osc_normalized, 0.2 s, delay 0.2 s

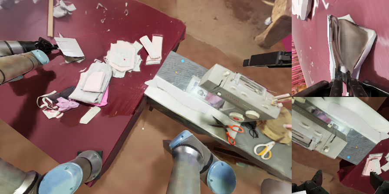R 371 -361 416, 47 0 -88, 3 100 2, 88. L 723 574 87, 59 -51 -62, -32 56 -76, 9. Camera 183 -8 699, 29 -2 -96, -2 -100 2

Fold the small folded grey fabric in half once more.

[0.000, 0.000, 0.000, 0.000, 0.000, 0.000, -1.00, -0.044, 0.074, 0.020, 0.000, 0.000, 0.000, 0.18]
